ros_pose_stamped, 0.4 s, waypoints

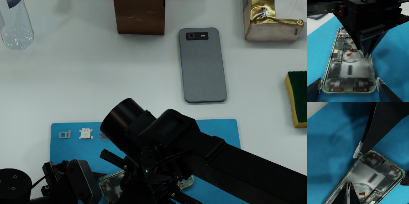R 278 -7 19, 3 11 -99, 50 86 11, 4. L 275 52 12, 38 -83 -41, -91 -41 0, 73. Camera 3 0 860, 47 -2 -88, -1 -100 2
right_pose: {position: {x: 0.2781, y: -0.0069, z: 0.0191}, orientation: {x: -0.259, y: -0.964, z: -0.057, w: 0.000}}
right_gripper: {position: 0.0036}
left_pose: {position: {x: 0.2751, y: 0.0525, z: 0.0124}, orientation: {x: 0.706, y: -0.455, z: 0.457, w: 0.293}}
left_gripper: {position: 0.0731}

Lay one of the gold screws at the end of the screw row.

right_pose: {position: {x: 0.2770, y: -0.0081, z: 0.0409}, orientation: {x: -0.260, y: -0.964, z: -0.050, w: 0.003}}
right_gripper: {position: 0.0000}
left_pose: {position: {x: 0.2752, y: 0.0525, z: 0.0126}, orientation: {x: 0.705, y: -0.455, z: 0.458, w: 0.294}}
left_gripper: {position: 0.0608}
